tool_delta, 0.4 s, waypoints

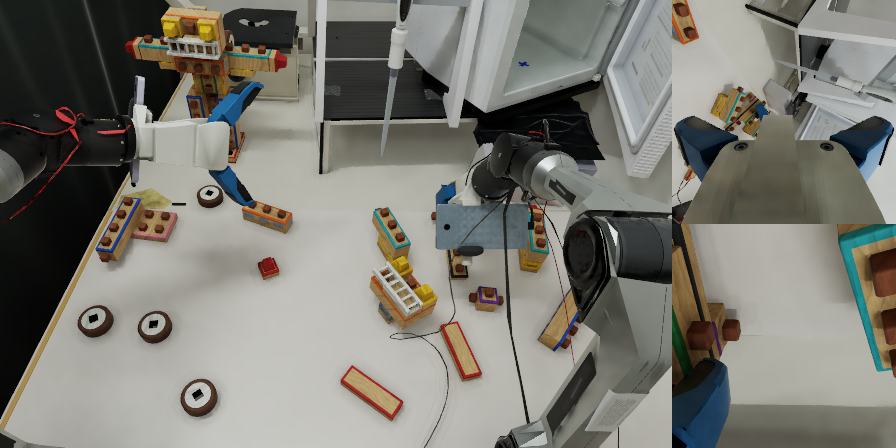R 256 636 621, -1 88 48, -100 1 -3, 29. L -95 459 561, 75 40 52, 9 -85 53, 47. Camera 705, 4 75 66, 100 -5 0

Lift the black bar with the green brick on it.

R499500498500500500524 L500500500500500500501
